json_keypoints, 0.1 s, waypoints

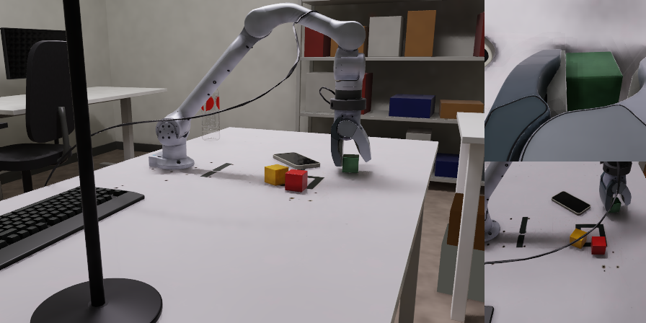R 450 108 30, 0 0 -100, 99 13 0, 57. Camera 650 -1053 304, -38 89 -23, 92 39 -1
{"arm": {"points": [449.7, 107.9, 150.5, 412.0, 102.6, 30.3, 488.5, 112.7, 30.7]}}

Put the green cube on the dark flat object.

{"arm": {"points": [450.0, 108.0, 150.7, 432.9, 105.4, 30.6, 468.2, 110.0, 30.8]}}
